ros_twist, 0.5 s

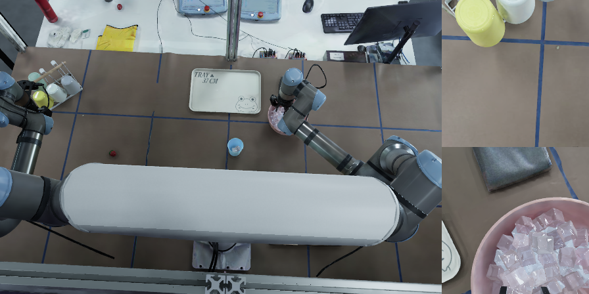R 610 -259 122, 0 0 -100, -44 -90 0, 38. L 457 840 230, -4 1 -100, 6 -100 -1, 88. Camera -173 14 1633, 36 1 -93, 4 -100 1

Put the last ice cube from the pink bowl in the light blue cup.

right_twist: {linear: {x: 0.003, y: -0.008, z: 0.000}, angular: {x: 0.00, y: 0.00, z: 0.00}}
right_gripper: {position: 0.038}
left_twist: {linear: {x: 0.000, y: 0.000, z: 0.000}, angular: {x: 0.00, y: 0.00, z: 0.00}}
left_gripper: {position: 0.088}
